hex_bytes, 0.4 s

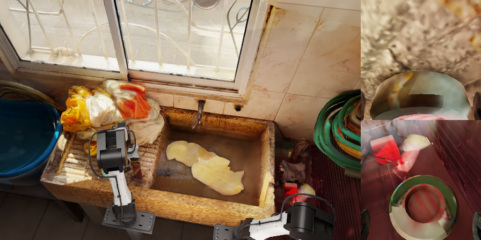R 531 1281 350, 42 56 71, 85 2 -52, 97. L -307 1250 631, -35 93 -15, 50 5 -86, 97. Camera 1414, 0 81 58, 100 0 0

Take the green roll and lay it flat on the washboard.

73D81D9818067FA7FF00285C79F6858548707B8000
